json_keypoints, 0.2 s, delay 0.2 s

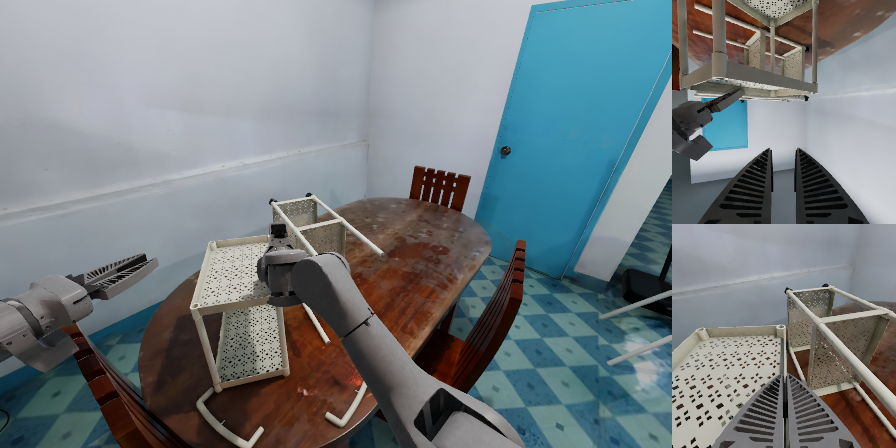R 681 183 291, 83 25 -49, 26 -96 -5, 2. L 514 416 398, 90 -42 -4, 42 91 0, 29. Base. Camera 45 24 729, 89 -1 -45, 0 -100 1
{"right": {"points": [581.0, 152.7, 350.2, 678.2, 193.6, 292.0, 684.1, 172.2, 291.0]}, "left": {"points": [405.1, 466.9, 402.9, 524.2, 438.3, 398.4, 503.2, 393.6, 398.6]}, "base": [0.0, 0.0, 0.000]}

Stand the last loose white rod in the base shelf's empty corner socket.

{"right": {"points": [581.0, 153.3, 346.1, 678.6, 193.0, 287.8, 683.8, 173.7, 286.8]}, "left": {"points": [405.1, 466.7, 402.9, 524.3, 438.6, 398.4, 503.0, 393.2, 398.4]}}
